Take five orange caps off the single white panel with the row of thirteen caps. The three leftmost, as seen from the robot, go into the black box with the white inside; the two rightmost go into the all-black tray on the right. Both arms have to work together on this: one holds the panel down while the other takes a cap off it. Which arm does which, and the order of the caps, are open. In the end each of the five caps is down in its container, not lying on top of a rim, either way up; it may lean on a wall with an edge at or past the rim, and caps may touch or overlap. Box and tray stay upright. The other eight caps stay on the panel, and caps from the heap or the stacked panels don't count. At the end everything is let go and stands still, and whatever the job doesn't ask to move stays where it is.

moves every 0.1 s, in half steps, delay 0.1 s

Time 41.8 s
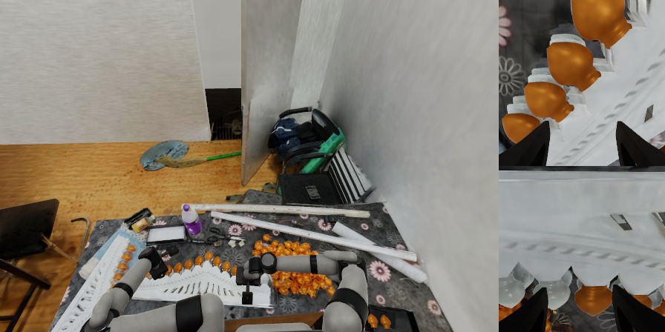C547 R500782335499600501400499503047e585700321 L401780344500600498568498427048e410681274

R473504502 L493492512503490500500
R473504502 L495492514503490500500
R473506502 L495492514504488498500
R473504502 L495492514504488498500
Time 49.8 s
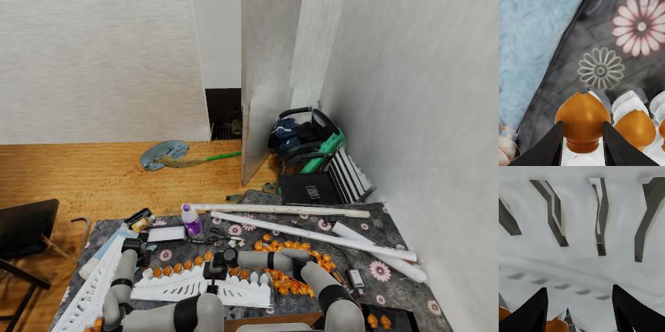C547 R464791343499600500400499504047e549709325 L380781357494599516600505505029e412699282

R506506499 L500504523512494504500
R507506498 L504502531515492504500
R505506496 L505504526513492503500
R504506498 L505506519509496502500
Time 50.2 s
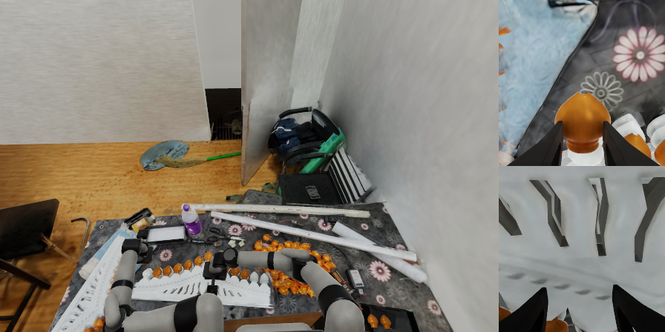C547 R464791343499600500400499504047e549709325 L380781362490596524599508511029e412701281

R504506498 L504506521510496503500
R504506498 L502502527512494504500
R507506498 L504504528515494504500
R507506498 L504506528515492504500
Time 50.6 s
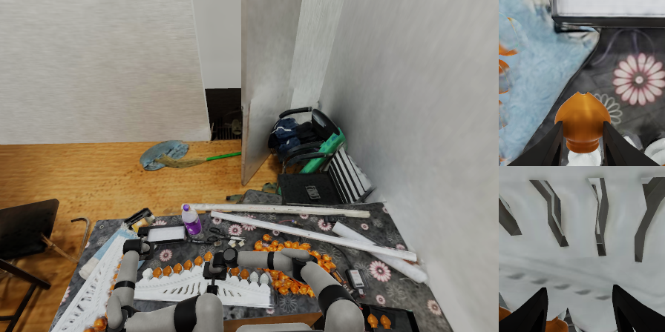C547 R464791343499600500400499504047e549709325 L379780367486594532598509515029e413704282

R506506499 L505508516509494502500
R504506498 L507508520510494500500
R504506498 L500504526513494503500
R507506498 L501504528515492504500
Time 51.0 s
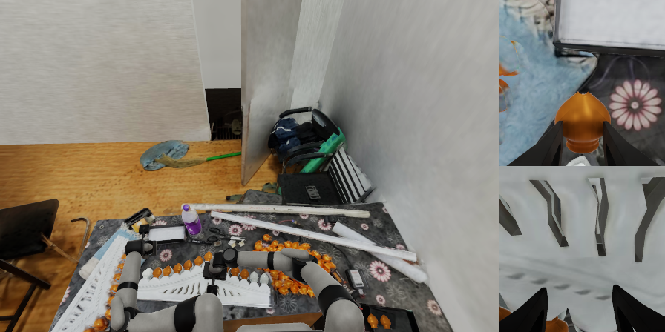C547 R464791343499600500400499504047e549709325 L380780373482590540597510520029e414708282

R506506499 L500508526512492504500
R504506498 L502510517509494502500
R507506498 L501506518510494503500
R507506498 L496502525514492505500
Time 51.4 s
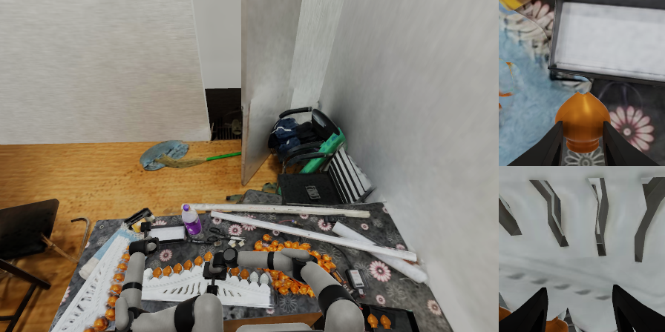C547 R464791343499600500400499504047e549709325 L380781378479586547596510525029e416712283

R507506498 L499506527514492505500e518536506
R504506498 L500510526512492504500e521540509
R504506498 L501510518509494502500
R507506498 L503512520510494503500
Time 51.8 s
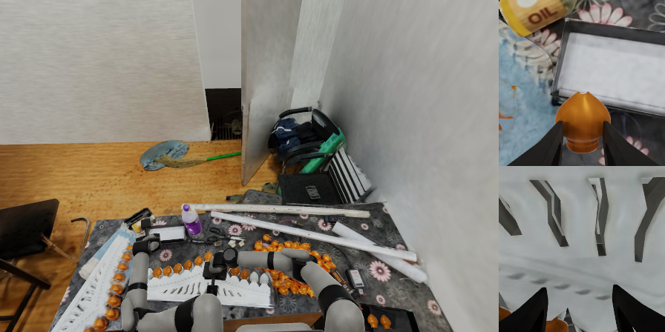C547 R464791343499600500400499504047e549709325 L380780384474580554594510531029e419717284

R507506498 L496508522512492507500
R504506498 L499506524512492504500
R505506496 L500506523510494503500
R507506498 L497502523512494504500e524530511
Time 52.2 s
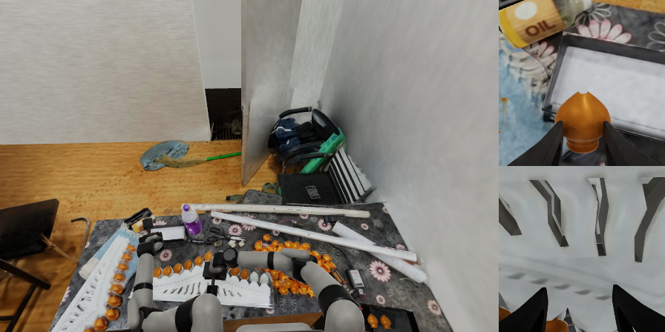C547 R464791343499600500400499504047e549709325 L380782388469575559593509536029e422721286

R506506499 L497500523511494506500e526532512
R505506496 L504508518509496502500
R506506499 L509518515507496501500
R506506499 L505512514506496502500
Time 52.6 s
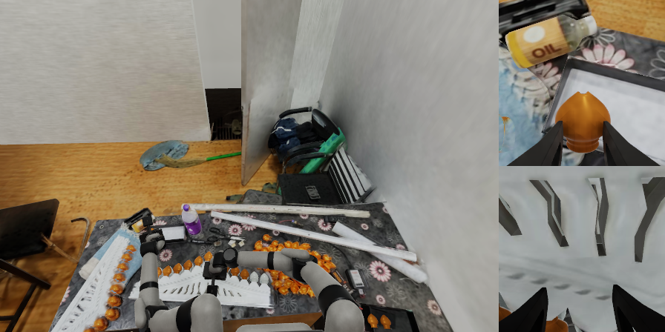C547 R464791343499600500400499504047e549709325 L378781393464568564591509542029e426725288

R504506498 L503510512506498502500
R505506496 L500502513505498504500e521520512
R507506498 L501502511505498504500e524522511
R505506496 L509508512506498499500
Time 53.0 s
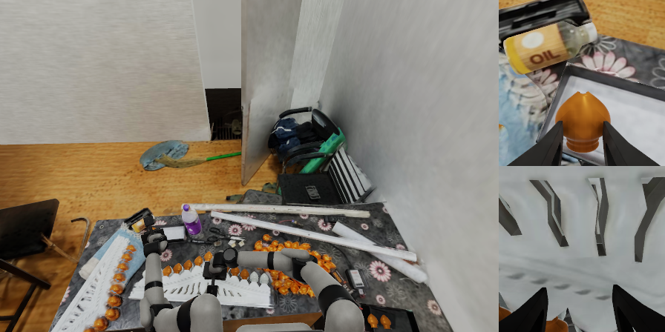C547 R464791343499600500400499504047e549709325 L378781396461565565589510544029e429728290

R505506496 L507512511
R504504498 L505510509503498500500
R505506496 L503500510e515512507
R506506499 L504500511504500501500e519516507
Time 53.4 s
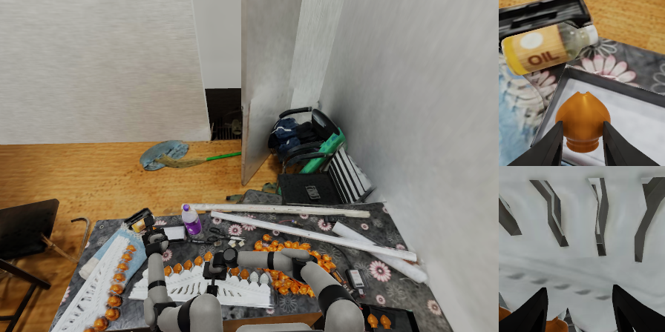C547 R464791343499600500400499504047e549709325 L378783397459563566588509546029e431730292

R504506498 L504508508504500501500
R504504498 L507512508504500501500
R507506498 L505512506504498501500
R507506498 L504512508504498501500
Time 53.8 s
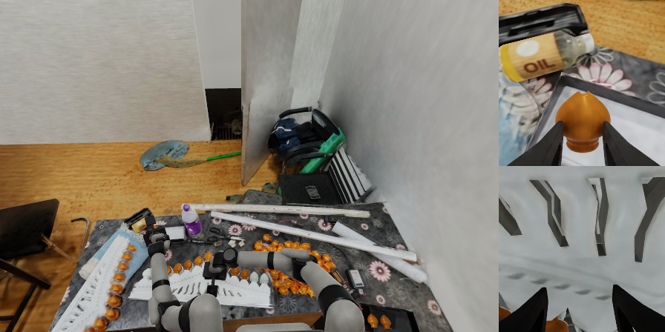C547 R464791343499600500400499504047e549709325 L378783399458560568588508547029e434732293

R504506498 L504510508504498501500
R504506498 L504504508e521514509
R507506498 L504500505e518512506
R507506498 L508504503
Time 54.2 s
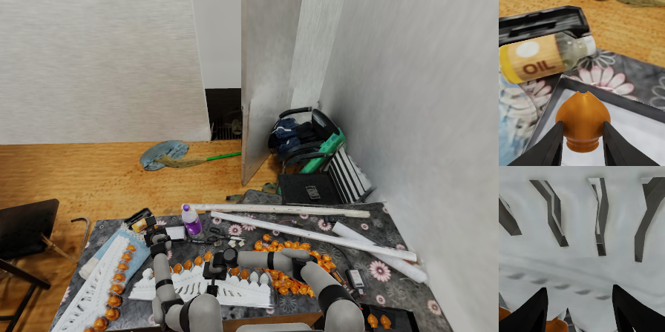C547 R464791343499600500400499504047e549709325 L378784400456558569587508549029e437733294

R507506498 L508506503
R504506498 L506504502
R506506499 L508504503
R507506498 L504504501
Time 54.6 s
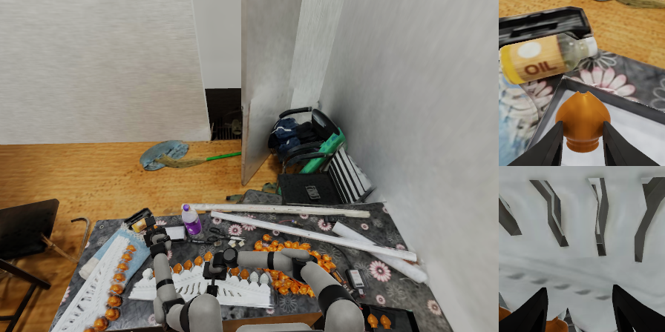C547 R464791343499600500400499504047e549709325 L377784400456558569587507550029e437733295

R504506498 L504502501
R504506498
R506506499
R507506498
R507506498
R506506499
R504506498
R507506498 L500512500
R507506498 L498522499
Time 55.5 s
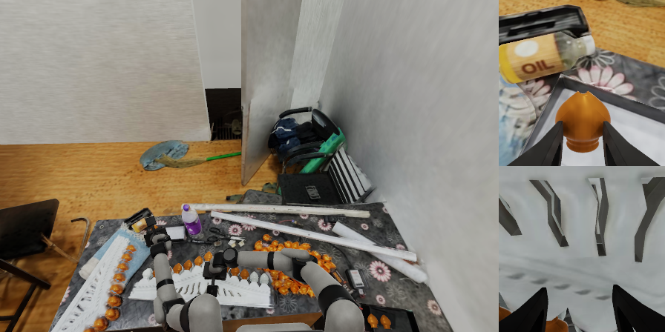C547 R464791343499600500400499504047e549709325 L378785400456558569587507549029e438733295

R506506499 L498530499
R506506499 L499526502
R505506496 L499514504
R507506498 L499508504e516504512
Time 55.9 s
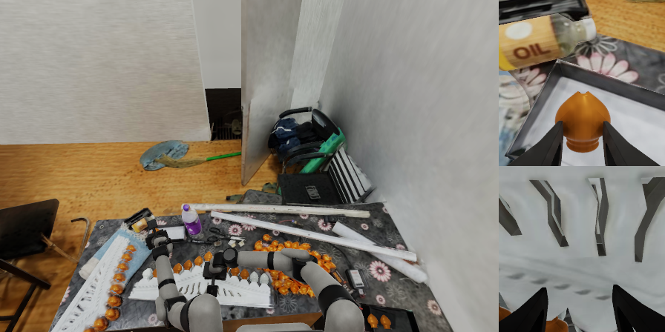C547 R464791343499600500400499504047e549709325 L378791399457559568587507549029e439733297

R504504498 L498508503e516504512
R504506498 L499506502503498500520
R507506498 L496500502502500501520
R507506498 L496494505502500501514
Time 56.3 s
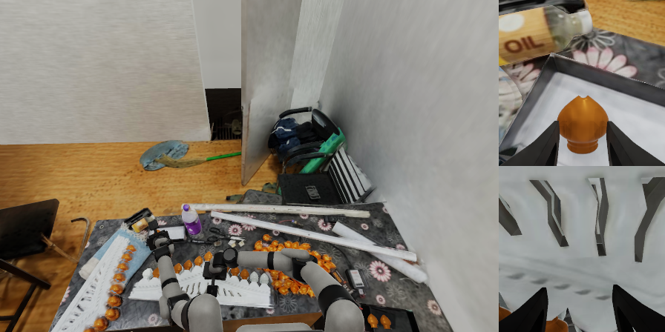C547 R464791343499600500400499504047e549709325 L379793399457559569587507548040e441734298

R506506499 L496494502
R504506498 L496494502
R507506498 L496496499
R507506498 L497496500
R507506498 L497486500
R504506498 L498474499
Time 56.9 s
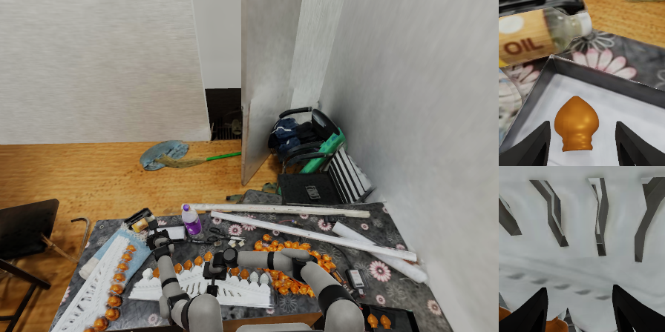C547 R464791343499600500400499504047e549709325 L379793400457558569587507548047e441733298

R504504498 L498478499
R507506498 L493484487494500498500
R507506498 L496488479485502496500
R506506499 L495482486491502498500
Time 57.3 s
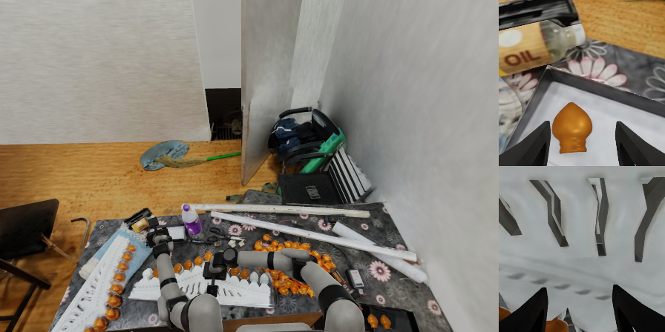C547 R464791343499600500400499504047e549709325 L380789400459561568588507546047e440734297

R505506496 L498482486491504498500
R507506498 L504488475488506496500e496510482
R507506498 L502492468485506496500e494512478
R504506498 L504494468485506496500
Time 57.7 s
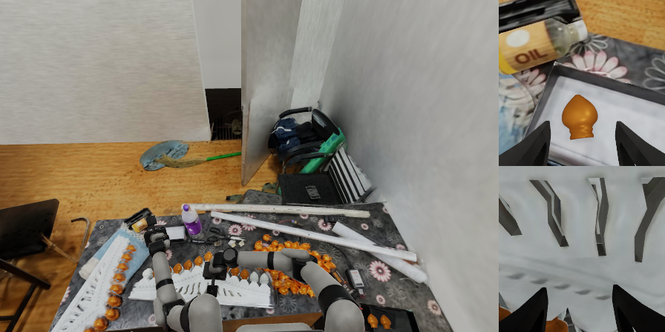C547 R464791343499600500400499504047e549709325 L380784397462566565590509543047e438734294

R505506496 L510496477488506496500
R507506498 L508496476488506496500
R506506499 L509498472486508495500
R506506499 L509496469486508495500
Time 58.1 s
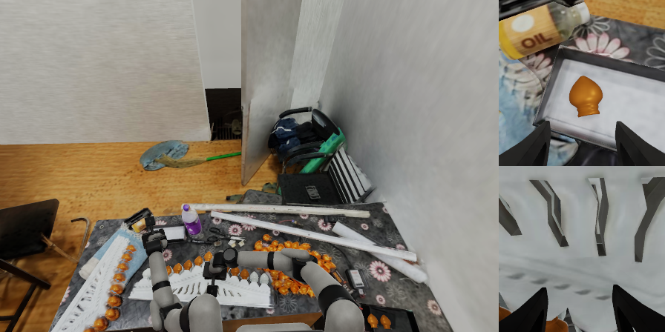C547 R464791343499600500400499504047e549709325 L381782392466573560592511539047e435735291

R507506498 L509498469486508495500
R504504498 L508500473486506495500
R504506498 L508500471486506495500
R506506499 L512500471486508495500
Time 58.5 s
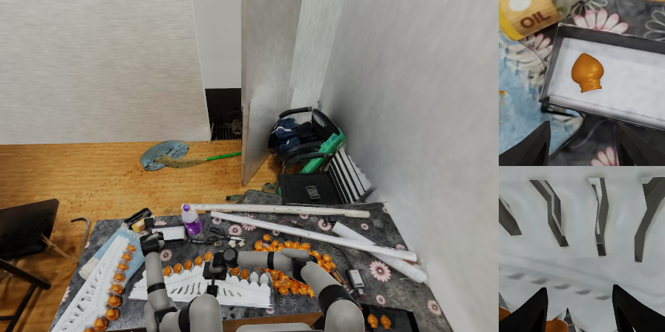C547 R464791343499600500400499504047e549709325 L382781386471579554594511533047e432733288

R507506498 L512500471486508495500
R506506499 L512502469486508495500
R506506499 L512502471488508496500
R505506496 L512504471486508495500
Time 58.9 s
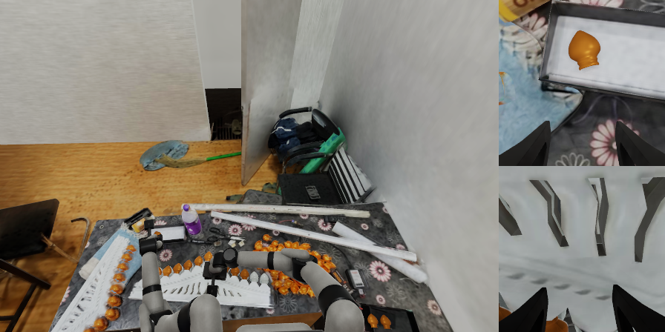C547 R464791343499600500400499504047e549709325 L383780381476584548595511528047e429731285

R507506498 L513506470485508493500
R506504499 L512504469485508496500
R506506499 L510502467485508496500
R505506496 L512504471486506495500
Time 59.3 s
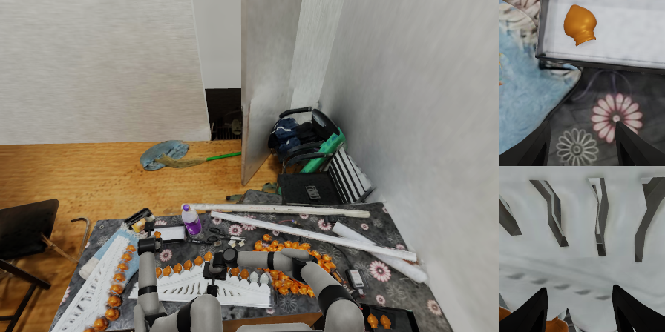C547 R464791343499600500400499504047e549709325 L385780375481589541597511522047e425729283

R504506498 L510506470486506495500
R504506498 L513506470486508495500
R505506496 L513506467485508493500
R507506498 L510506467485508493500
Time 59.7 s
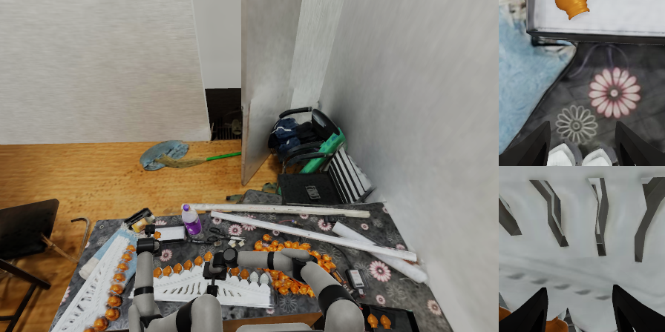C547 R464791343499600500400499504047e549709325 L387781370485593534598509517047e422726281

R506506499 L511504473488508496500
R505506496 L511504473488506496500
R507506498 L514508468485508493500e479468491
R506506499 L513510467484508495500e478462493
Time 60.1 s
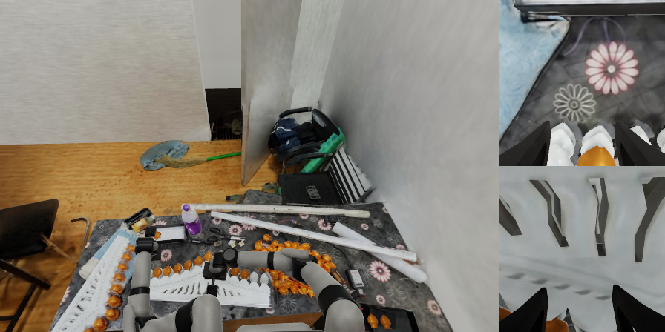C547 R464791343499600500400499504047e549709325 L389781364490596526599507511047e419722280

R507506498 L503502470487506497500
R506506499 L496494476490504500500
R504506498 L501498486493504499500
R507506498 L509506485491504495500
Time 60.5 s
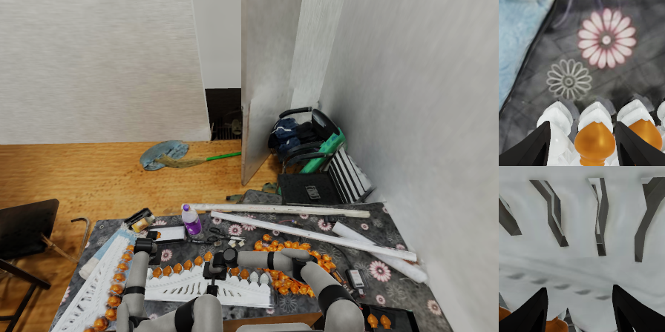C547 R464791343499600500400499504047e549709325 L389782359492598519600506507047e416717278

R507506498 L509504482491504495500
R505506496 L503500482492504497500
R507506498 L503502482492504497500e488466503
R507506498 L508506483491504495500e489466504
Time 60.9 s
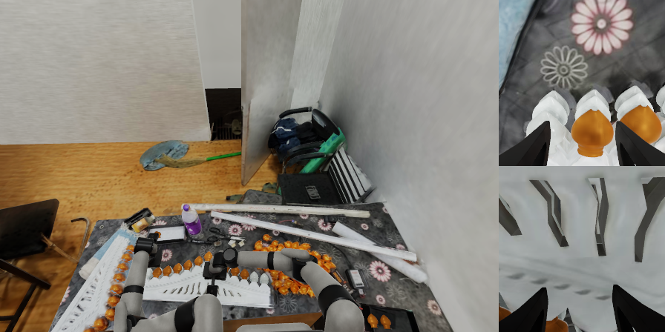C547 R464791343499600500400499504047e549709325 L392784356496599513600504503047e415713278

R504506498 L495498486494502501500
R506506499 L493494492496502502500
R507506498 L499498492496502499500
R507506498 L502500491494502498500
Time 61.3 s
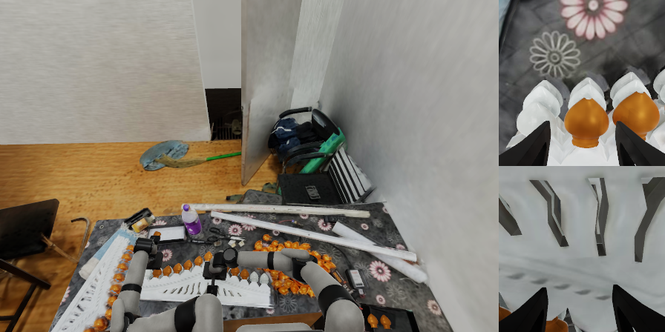C547 R464791343499600500400499504047e549709325 L392784353498600508600502501047e413709279

R505506496 L501502488e494472505
R504504498 L499500492e494472505
R505506496 L492498497497502500500
R507506498 L492500497
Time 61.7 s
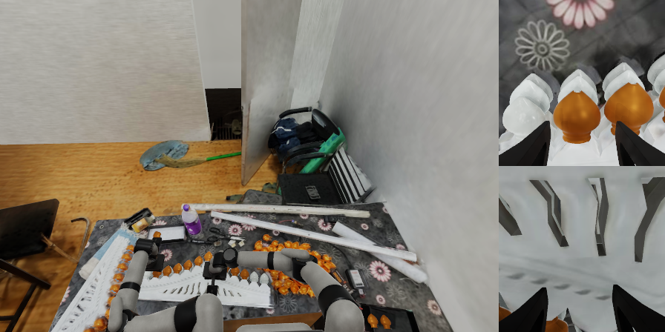C547 R464791343499600500400499504047e549709325 L394786351499600505600501499047e413706280

R507506498 L501502496496502499500
R507506498 L502506494494502498500
R504506498 L501506493494502498500
R504506498 L502504494496502499500
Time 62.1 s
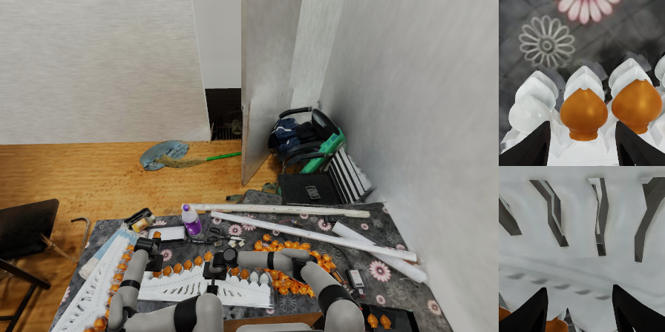C547 R464791343499600500400499504047e549709325 L393786350499600502600501498047e413704281

R507506498 L504506495e501482511
R507506498 L504506495e501484508
R504506498 L497496500
R506506499 L491490505
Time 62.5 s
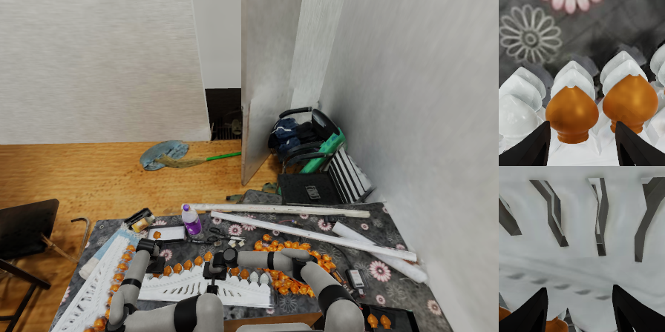C547 R464791343499600500400499504047e549709325 L395789348501600499600499496047e413702282

R507506498 L495494504
R505506496 L497498500
R506506499 L496498499
R505506496
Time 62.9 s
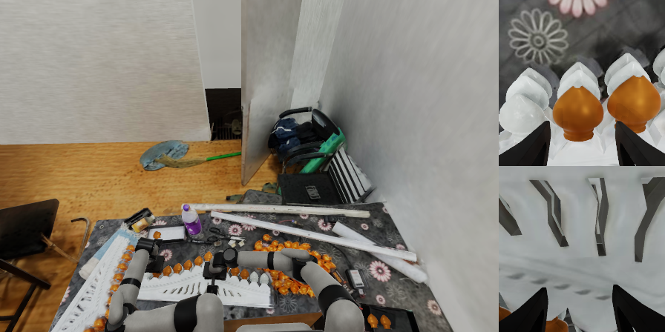C547 R464791343499600500400499504047e549709325 L394788349500600500600500496047e413702282

R507506498
R507506498
R505506496
R504506498
R507506498
R507506498
R504506498 L496506495
R506506499 L495512491498500499500
R507506498 L495518494
R507506498 L501524496
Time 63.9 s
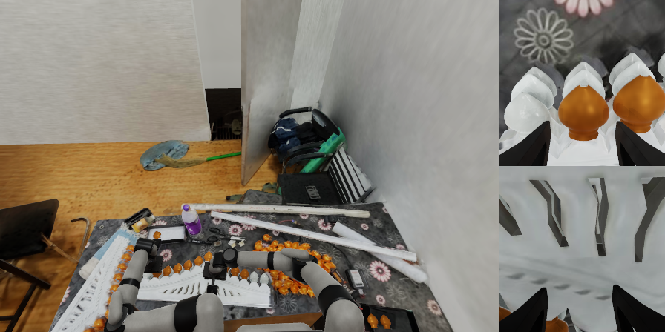C547 R464791343499600500400499504047e549709325 L392788349500600500600500497047e413701282

R504506498 L507522498500500497494
R504506498 L508518499500502497494
R507506498 L504512495498502499488
R507506498 L505508496498502499488
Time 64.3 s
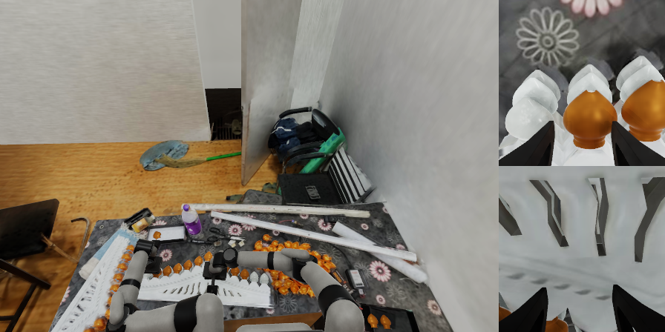C547 R464791343499600500400499504047e549709325 L391790349500600500600500498039e413703282

R504506498 L504506498500500500488
R507506498 L500506497499500502488
R507506498 L499502494498502503488e499488504
R507506498 L497492498499502502488e498482503
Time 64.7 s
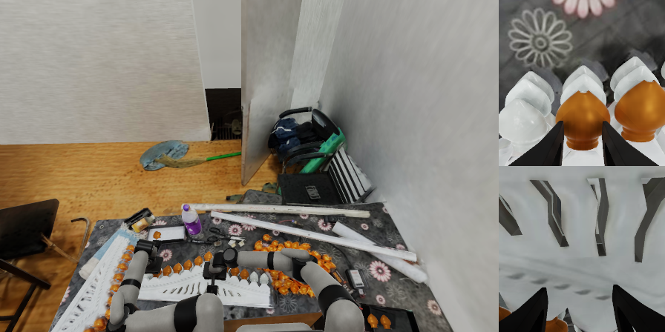C547 R464791343499600500400499504047e549709325 L393790349501600500600499497028e413702283

R507506498 L498482499500500500494
R507506498 L500472497500498500494
R507506498 L498474496499498502494
R507506501 L498476509503498502504
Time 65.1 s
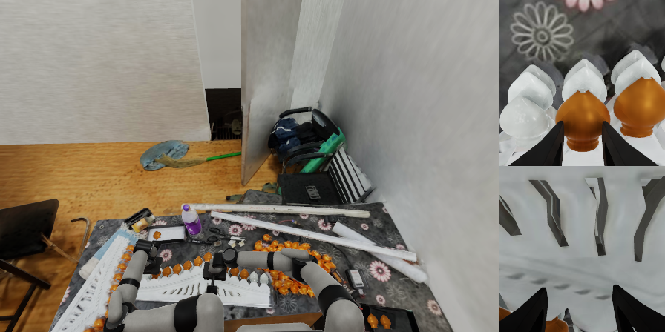C547 R464790343499600500400499504048e549709325 L392788347501600499600499497027e413700282

R507506501 L501476521510496503500
R507504501 L504480518509498502500
R507504501 L502492517507498501500e500490503
R507506501 L502496524509496502500e504496508
